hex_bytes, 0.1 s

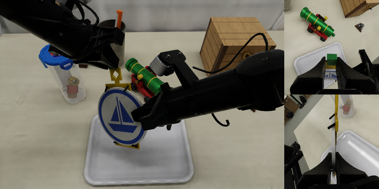R 1 328 215, -76 63 16, 53 47 70, 5. L -62 262 294, 53 81 25, 83 -43 -34, 17. Camera 484, 1 78 63, 100 -2 0

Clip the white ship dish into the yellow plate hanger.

8027F5804800800800C63800800800800800800FFF
